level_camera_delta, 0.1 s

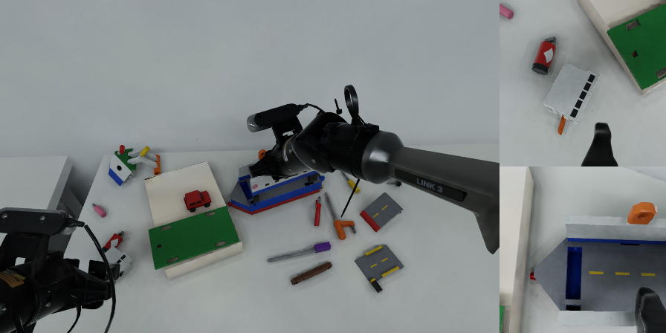R 43 448 425, -20 80 57, 93 -4 38, 18. L -232 409 191, 8 78 61, 99 0 -12, 55. Camera 585, -2 73 68, 100 3 0

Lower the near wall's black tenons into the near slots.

R498504503500502504482 L500500500500500500501
